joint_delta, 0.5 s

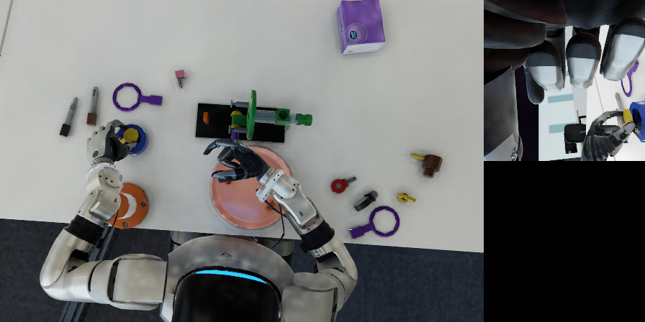R joints -5 -28 36 -21 33 17 14, 208 58 171, -43 87 25, -86 -48 17, 39, tips -14 -72 126, -14 -123 125, -1 -82 78, 13 -84 74, 29 -88 66. L joints 18 59 -9 -22 -9 48 9, 257 270 41, 49 -51 -71, 74 68 2, 32, tips 20 68 134, 18 113 133, 20 80 83, 32 82 74, 44 86 63. Camera 132 -11 899, 12 2 -99, 13 -99 0

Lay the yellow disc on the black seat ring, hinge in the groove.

R500500500500500500500502t500500500i500500500r500500500 L498492485519511482507468t500500500i500500500m500500500
